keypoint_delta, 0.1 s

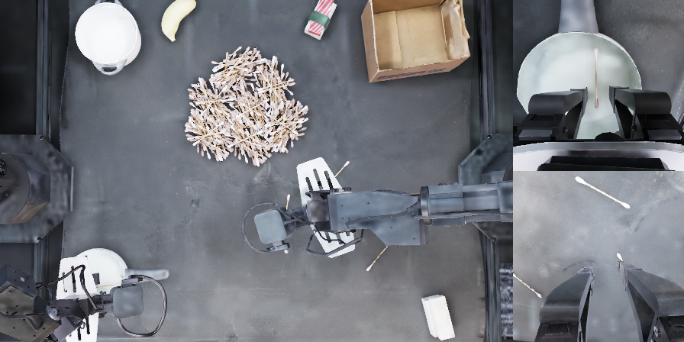R 107 783 -21, -1 100 1, -32 -1 95, 22. L -312 837 -182, 0 100 0, 12 0 -99, 23. Camera 858, -1 100 5, 100 1 0

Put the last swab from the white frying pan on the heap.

R563509444518499503489500498 L501504503498501498497500507
